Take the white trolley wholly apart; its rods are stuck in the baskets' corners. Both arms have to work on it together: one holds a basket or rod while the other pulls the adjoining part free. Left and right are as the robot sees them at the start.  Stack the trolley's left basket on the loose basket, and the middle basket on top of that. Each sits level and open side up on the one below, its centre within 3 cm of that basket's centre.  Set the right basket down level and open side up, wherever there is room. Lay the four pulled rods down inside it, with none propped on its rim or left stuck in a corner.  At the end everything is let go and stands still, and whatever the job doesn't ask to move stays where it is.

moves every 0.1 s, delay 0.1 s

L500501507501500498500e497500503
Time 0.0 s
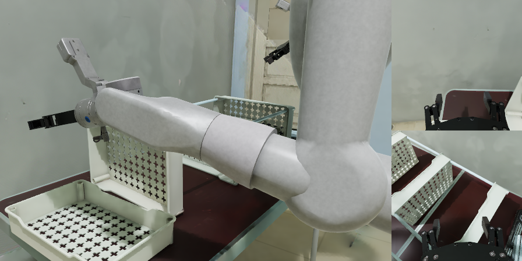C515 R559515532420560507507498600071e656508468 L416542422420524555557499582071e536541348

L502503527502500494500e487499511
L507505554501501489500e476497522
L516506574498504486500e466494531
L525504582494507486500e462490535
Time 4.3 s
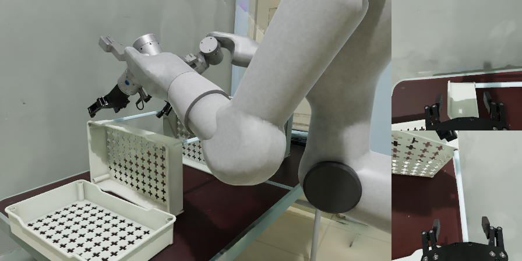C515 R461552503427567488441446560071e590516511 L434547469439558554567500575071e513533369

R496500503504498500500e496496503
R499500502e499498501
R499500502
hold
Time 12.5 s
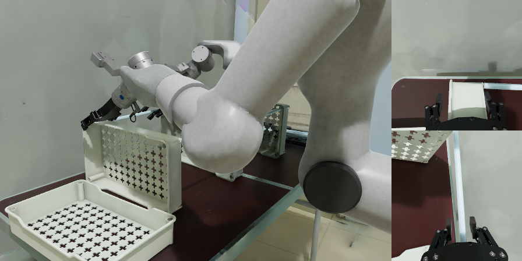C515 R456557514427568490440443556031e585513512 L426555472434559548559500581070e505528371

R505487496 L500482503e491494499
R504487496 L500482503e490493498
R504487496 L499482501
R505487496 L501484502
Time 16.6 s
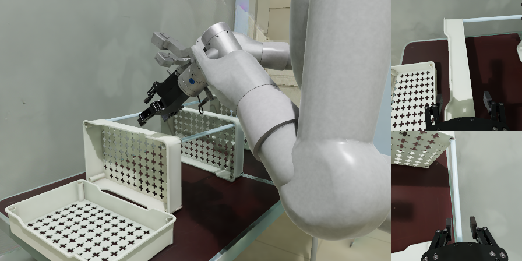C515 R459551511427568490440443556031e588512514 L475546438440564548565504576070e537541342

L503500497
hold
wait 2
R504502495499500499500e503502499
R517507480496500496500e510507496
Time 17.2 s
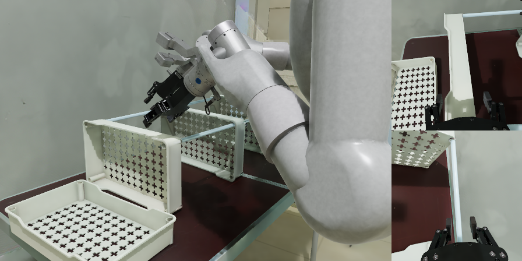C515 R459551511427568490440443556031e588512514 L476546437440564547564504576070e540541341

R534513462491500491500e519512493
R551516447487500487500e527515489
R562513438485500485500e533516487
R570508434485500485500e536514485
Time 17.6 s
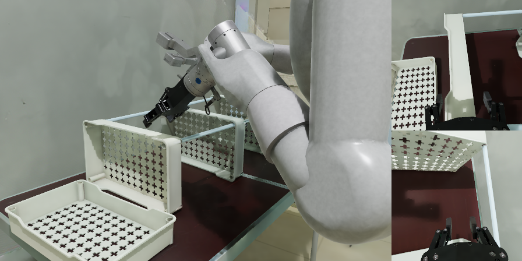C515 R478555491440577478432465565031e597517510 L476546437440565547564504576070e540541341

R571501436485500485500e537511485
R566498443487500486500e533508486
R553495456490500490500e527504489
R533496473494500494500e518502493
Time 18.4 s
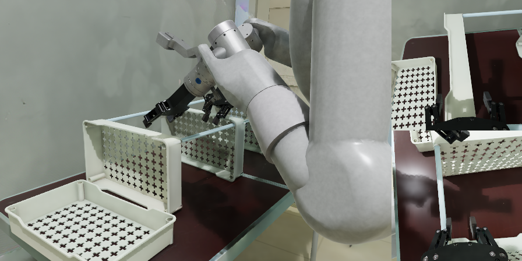C515 R507553466456581462428494569031e612521504 L476546437440565547564504576070e540541341

hold
R506499494499499499500e502500500
R517497484497498496500e505498500
R520497482497498495500e505498500
R511498491e503499500
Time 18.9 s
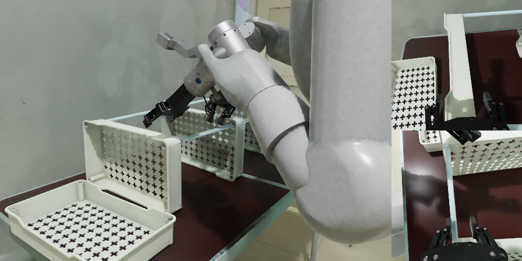C515 R513552461461582458427500568031e613520504 L476546437440565547564504576070e540541341

R502500499
hold
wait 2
R498509501e501501499
R496526499500498500500e503503496
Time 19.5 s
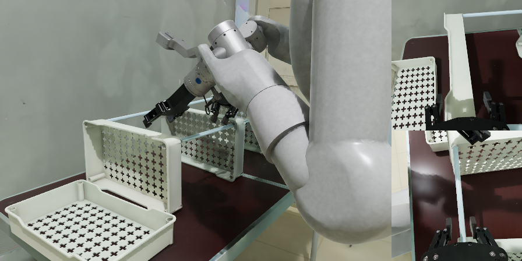C515 R513552461461582458427500568031e614520504 L476546437440565547564504576070e540541341

R498531496499496500500e503504494
R500517496e502503496
R500505497
R500500498
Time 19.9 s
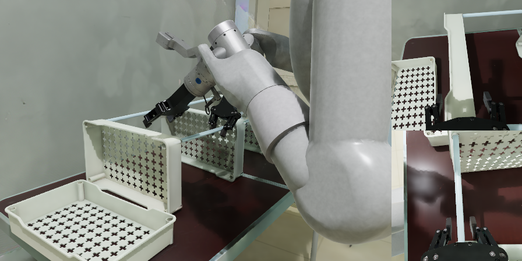C515 R512561460462582457424500565031e615521503 L476546437440565547564504576070e540541341

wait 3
L499503499e501500499
L497506496500499500500e500499495
L496508493e499498493
L497506495e498499496
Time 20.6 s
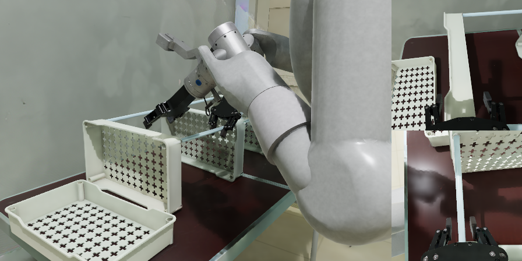C515 R512561460462582457424500565031e615521503 L476547436440564548564503577070e540540340

L498503497
L498501498
L498501499
L498501499
L498501499
L498500499
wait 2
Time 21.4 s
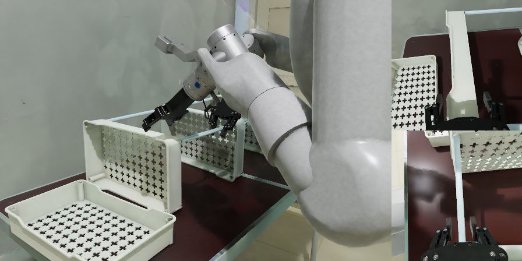C515 R512561460462582457424500565031e615521503 L475548435440564547564504577070e540540338

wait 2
L500510498500499499500e505500497
L502528496e510497487
L504533495e511496484
L505520497e506498491
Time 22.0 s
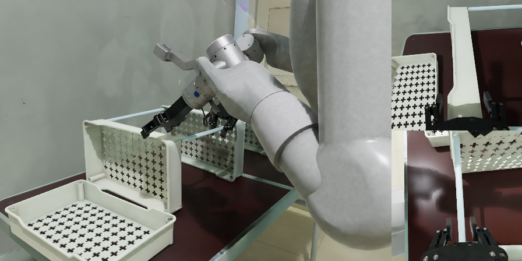C515 R512561460462582457424500565031e615521503 L475554435439564547563503578070e542540336

L503505500
L502500501
hold
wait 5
R499501500500500500468 L500500500500500500460
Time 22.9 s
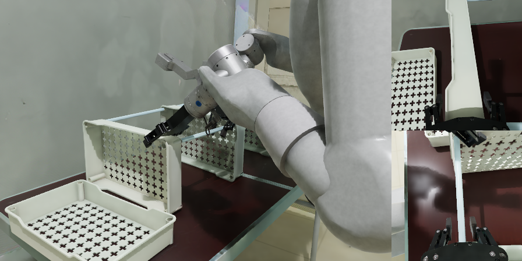C515 R512561460462582457424500565031e615521503 L476557434440565546563503577070e543539334

R499501500500500500468 L499501501500500500460
R500501500500500500481 L499501501500500500460
R500501500500500500491e501496504 L499500500500500500460e495499498
R500501500500500500491e501496504 L500500500500500500460e495499498
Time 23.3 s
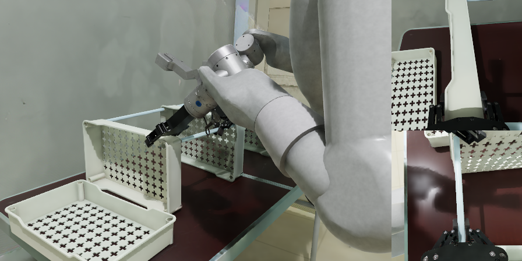C515 R512561460462581456425500566010e614521503 L475557434440565546563503578057e543539334

R501501500500500500491 L500500501499501500460
hold
hold
hold
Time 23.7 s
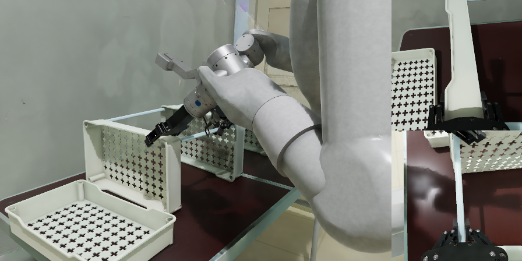C515 R512561460462581456424500566010e615521503 L475557434440565546563504577057e542539334

hold
L495501493499500501490e497497493
L486501482498500503490e493494484
L481500477496499503490e493493483
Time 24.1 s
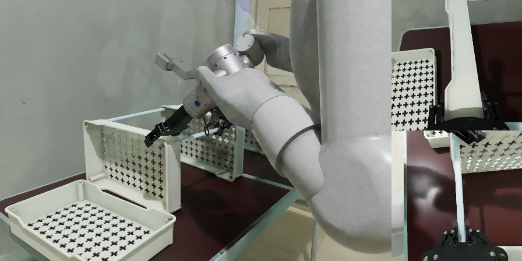C515 R512561460462581456425500566010e615521503 L475557434441565547564503576057e541538333

L484500481496498503490e496496491
L496500495
hold
hold
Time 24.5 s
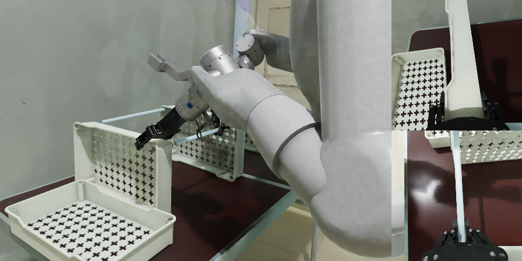C515 R512561460462581456424500566010e615521503 L471557428438565544563508577057e539537329

hold
R500499501500500500540 L499499499500500500514
R500498501500500500540 L500498499500500500514
R499492501500500500540 L500492500500500500512
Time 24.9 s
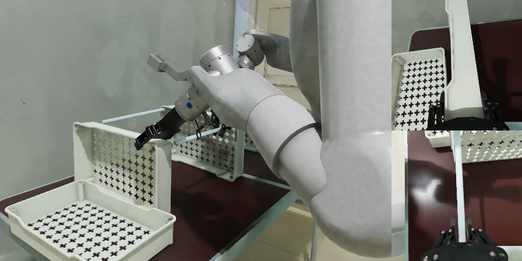C515 R512561460462581456424500565027e615520504 L470557428438565544563508577063e539537329

R498487500500500500534e496490512 L500487500
R497483500500500501521e495488514 L499483501e489499502
R499485502501500501510 L499483501e485498501
R499485500 L499482501
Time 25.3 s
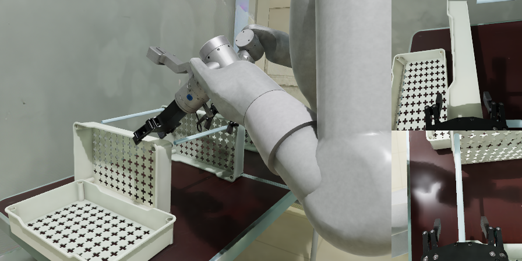C515 R512557460463582456425501566069e614517507 L471553428439566544563507577070e538537330

R498484500 L500484502
R498483500e495489511 L500483502e491501506
R498489500e497489511 L499489501e487498500
R498496502 L499495501
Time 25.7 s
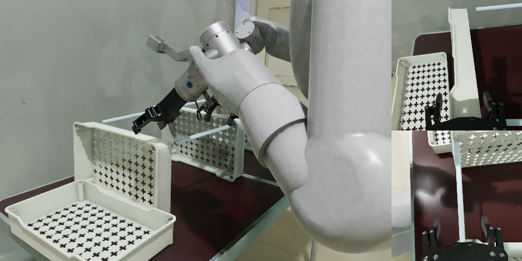C515 R512551460462582456425501566070e613515510 L470547428438565544563507577070e535537332

R499498500
R499498499
R499498499
R499498499
R499498499
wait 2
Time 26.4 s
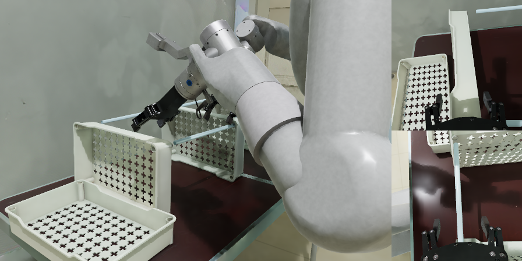C515 R512551460462582456425500566070e612514511 L471547428438565544563508577070e533537331

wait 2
L495501500501500499500e497499500
L482502500505501495500e489496496
L464499498509501490500e479491492
L450487493514499489500e472488489
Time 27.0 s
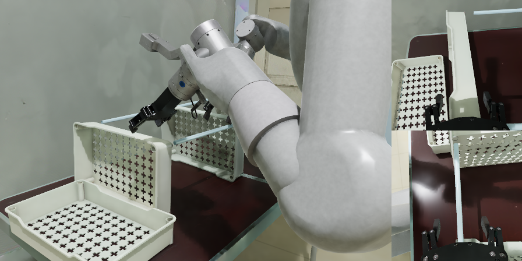C515 R512551460462581456425500566070e612514511 L467547429444566550566499575070e531536330

L444470490518498491500e473485487
L450463488517499494500e478486489
L465469490512499498500e486491493
L483486493504498500500e494496497
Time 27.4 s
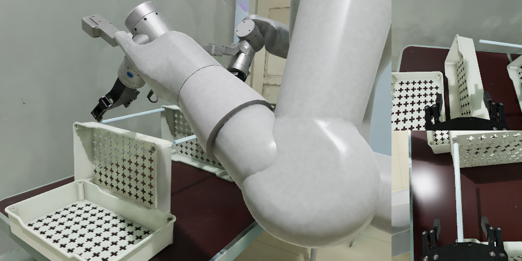C515 R512551460462581456425500566070e612514511 L449536427452559565564473571070e521531326

L495498497
hold
hold
hold
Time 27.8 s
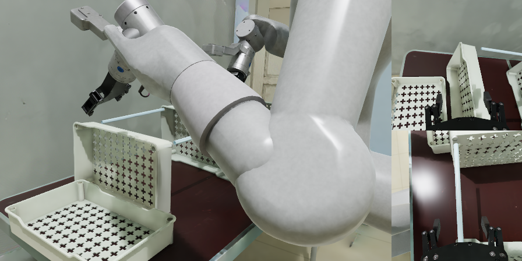C515 R512551460462581456425500566070e612514511 L446534426451558566563472572070e520530325

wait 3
L501503502501501498500e500500500
L504511506503503494500e499500500
L508521510505505489500e499499500
L511529513507507484500e498499500
L513533514509508479500e497499501
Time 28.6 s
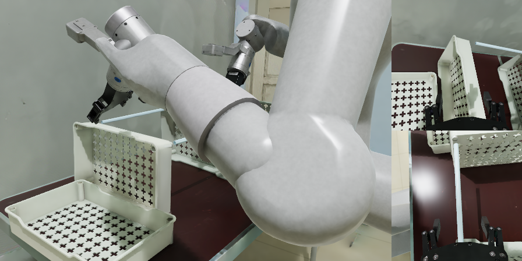C515 R512551460462581456425500566070e612514511 L449540430463559572564460566070e520530325

L513531513512508477500e496499502
L512526510515506476500e497499501
L509521506516504474500e497499501
L503515502517502475500e496499501
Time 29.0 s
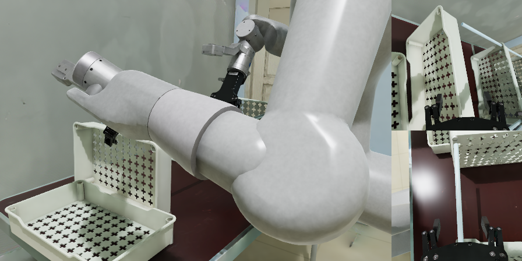C515 R512551460462581456425500566070e612514511 L456551435494548588547424544070e518529326

L497508498518499477500e496499501
L492504493518497479500e497499500
L487502490517496483500e497499501
L485501489514495486500e498499501
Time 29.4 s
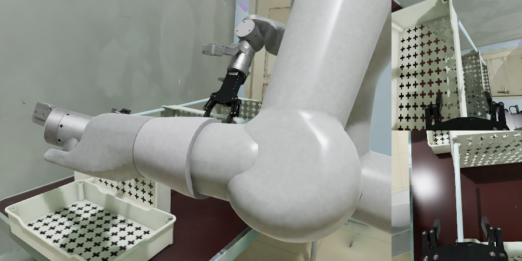C515 R512551460462581456425500566070e612514511 L455552434503525597523405523070e517529326

L487500490510495490500e498499500
L492500493505497495500e499500500
L497500497e500500500
hold
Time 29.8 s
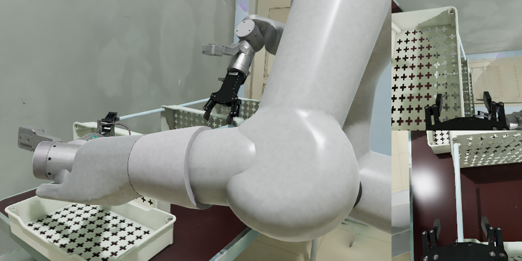C515 R512551460462581456425500566070e612514511 L451552431501513599510401512070e516529326

hold
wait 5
L498504520e493502513
L496510558e479504535
L499510569e475502541
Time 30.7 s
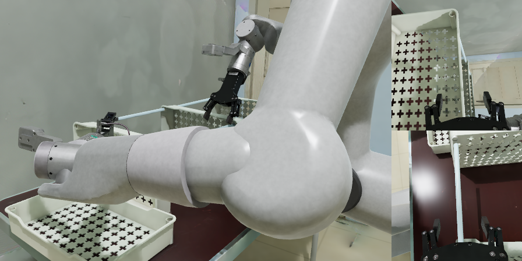C515 R512551460462581456425500566070e612514511 L449554437499513599510401513070e515529329

L502502539e485500523
L500501509
hold
hold
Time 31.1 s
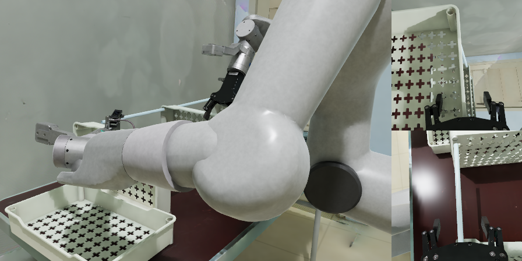C515 R512551460462581456425500566070e612514511 L449555450500512599510401512070e509530337

hold
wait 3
L500500500500501500460
L500500501500501500460
L500500501500500500460
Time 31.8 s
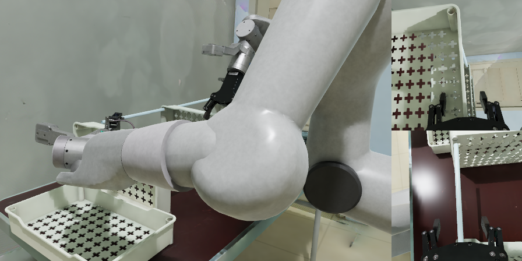C515 R512551460462581456425500566070e612514511 L449555450501512599510401512039e509529338

L501501501500500500462
L501500501500500500473
L501500501500500500490
L500502499499500500495
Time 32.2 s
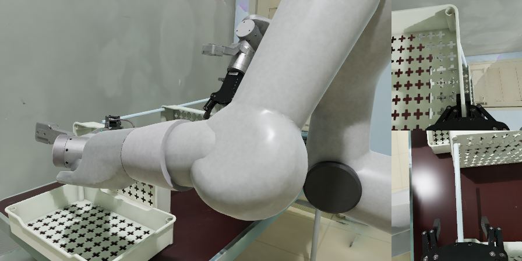C515 R512551460462581456425500566070e612514511 L449555451501512599510401511006e509529338

L500502499499500500495
L500502500500500500495
hold
hold
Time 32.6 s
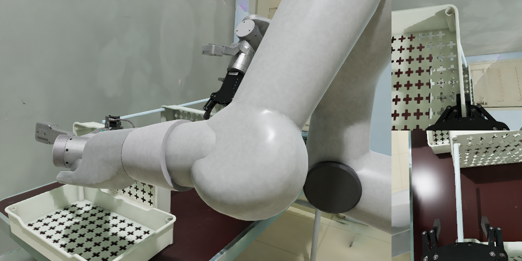C515 R512551460462581456425500566070e612514511 L449555451501511599510401511006e509529338

hold
hold
L494488515499499506495e493498507
L480453548498497519495e480492522
L473416572500494528495e470486534
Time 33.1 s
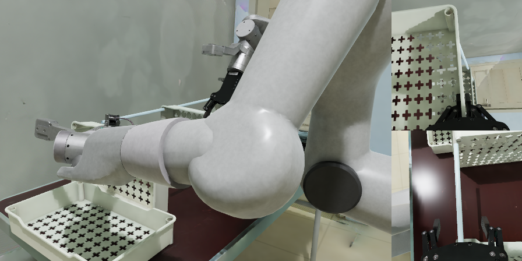C515 R512551460462581456425500566070e612514511 L446554455497515599517403516006e507529340

L480408562505495523495e474486531
L496449529504499510495e487492515
L501484507502501503495
L501493501
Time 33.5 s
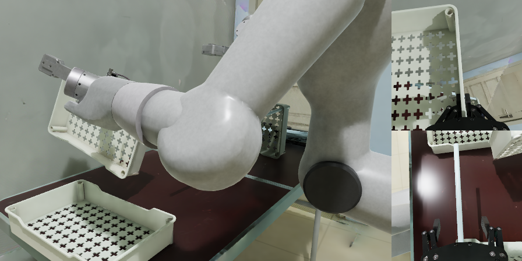C515 R512551460462581456425500566070e612514511 L440531473488513598539409516006e500525349

L500492500
L500493500
L500493501
L500494501
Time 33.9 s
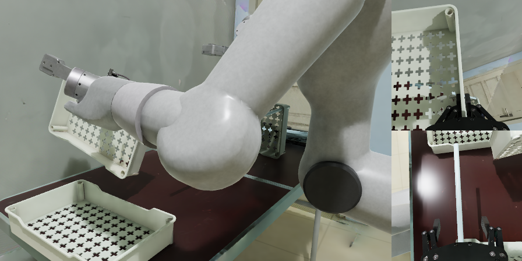C515 R512551460462581456425500566070e612514511 L440530473489512599539410516006e500525349

L500496500
L500497500
hold
hold
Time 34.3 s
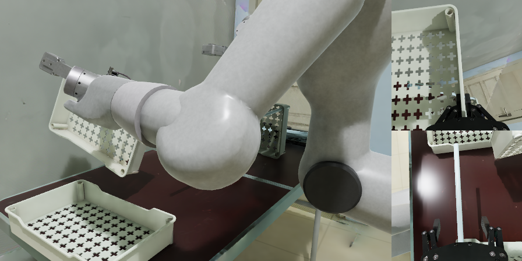C515 R512551460462581456425500566070e612514511 L440529473489512599540409515006e499525349

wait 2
L501501501498500501495e499499499
L505504502493501504495e495495496
L510509502487502509495e489489491
L513513499481503514495e485483487
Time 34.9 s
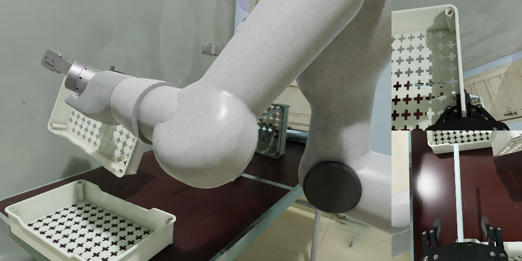C515 R512551460462581456425500566070e612514511 L441530474489518598544413521006e498523347

L514518493477502517495e483479484
L512521486475501519495e483476481
L510524478475500519495e484474480
L506523471476499518495e487474480
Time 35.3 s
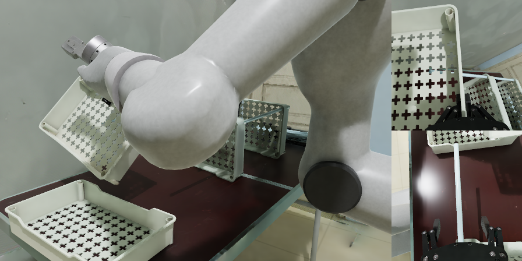C515 R512551460462581456425500566070e612514511 L445538469482546587562437546006e492514341

L503521467478499516495e489476482
L501517468482498514495e492479484
L500512473486498511495e495484487
L500507483491499507495e497490492
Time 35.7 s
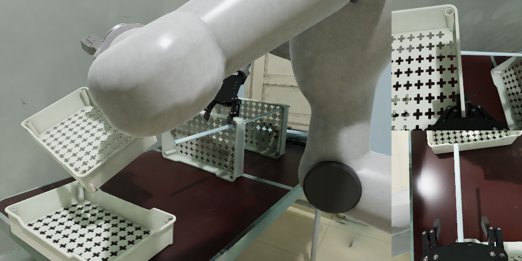C515 R512551460462581456425500566070e612514511 L446546457468564570571467562006e488506334

L500503493497500503495e499496497
L500502498
L500502498
L500502499
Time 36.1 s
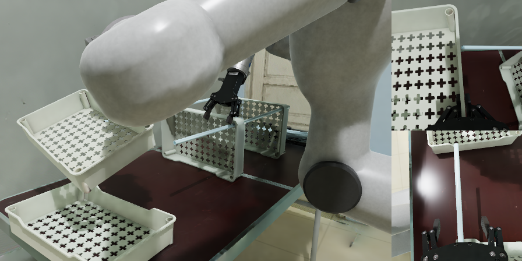C515 R512551460462581456425500566070e612514511 L446547454465565567572473564006e487503332

L499502499
L499502499
L500502499
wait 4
L500510493497498501495e500499499
L504533474489494504495e501497494
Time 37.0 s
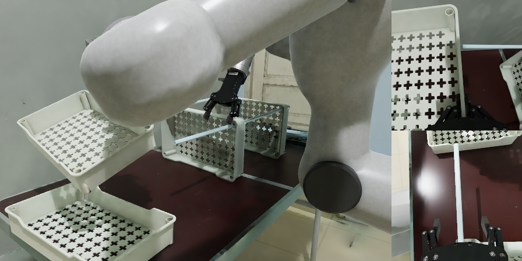C515 R512551460462581456425500566070e612514511 L446548453464566566572474565006e487503332

L512555452482491507495e502495488
L520562437479490508495e504493484
L523553435481491506495e504493485
L518533454487495503495e503495489
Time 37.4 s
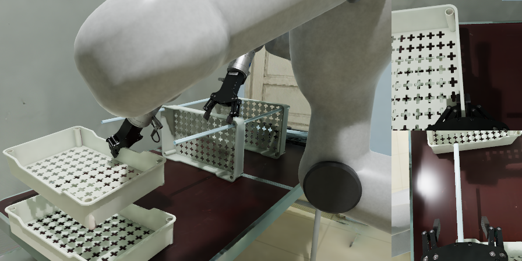C515 R512551460462581456425500566070e612514511 L450569432449575542563499578006e488502328

L508513481494499501495e501498496
L502501497
hold
hold
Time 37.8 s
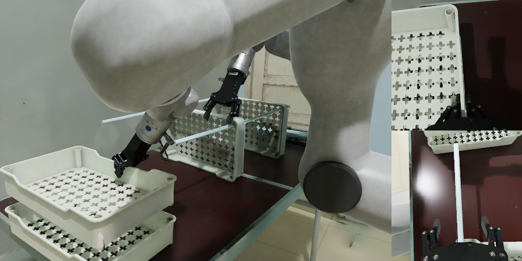C515 R512551460462581456425500566070e612514511 L454575424447577534560507579006e489501326

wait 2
L499508501e500503503
L495525502499499499495e501509508
L496531501e501511511
L499518501e501506506
L501505501
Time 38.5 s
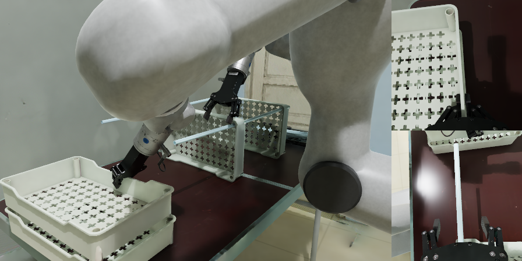C515 R512551460462581456425500566070e612514511 L452582424447578533560507580006e489503328

L501501502
hold
hold
L501499501500500500527
L500498500500500500527
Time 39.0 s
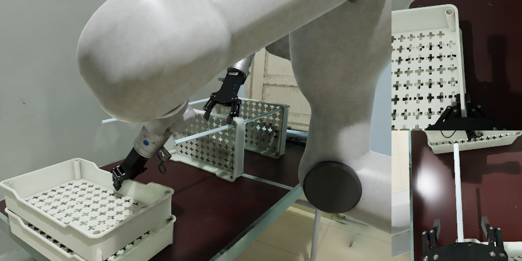C515 R512551460462581456425500566070e612514511 L452583424447578533560507580009e489503328

L500476501500500500520
L500454501
L498465502
L498488501
